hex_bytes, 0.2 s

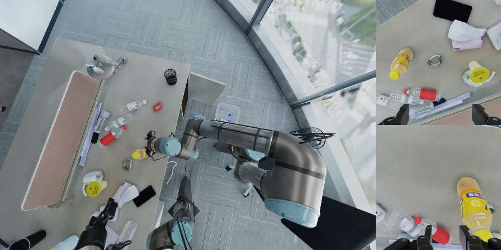R -245 766 8, -59 80 5, -6 2 -100, 42. L -343 564 -256, -35 88 32, -68 0 -74, 87. Camera 994, 0 99 15, 100 0 0

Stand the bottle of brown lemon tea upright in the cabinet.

7729A37E17EA7A382985A800800800800800800005
